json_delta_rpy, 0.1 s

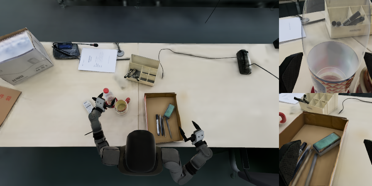R 166 -271 178, 88 40 -25, 40 -92 -5, 82. L 357 207 130, 88 -42 -23, -43 -91 1, 81. Camera 33 20 1060, 35 -1 -94, 1 -100 2

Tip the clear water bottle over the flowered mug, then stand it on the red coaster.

{"left": {"position": {"x": -15.4, "y": 7.8, "z": 7.2}, "grip": 1.00}}
